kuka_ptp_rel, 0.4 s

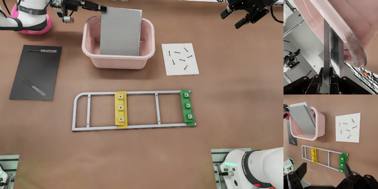R joints 8 -11 -7 -120 29 104 -9, 478 -390 371, -9 48 -87, 1 -87 -49, 84. L joints -9 58 -13 -68 -81 112 -105, 698 72 193, -7 -98 -17, 66 8 -75, 13. Camera 10 -9 859, 37 -11 -92, -4 -99 10

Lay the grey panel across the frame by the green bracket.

L: PTP_REL {A1 -5.46, A2 -6.55, A3 2.43, A4 5.00, A5 8.09, A6 2.46, A7 -13.33}
L: GRIP(0.1)
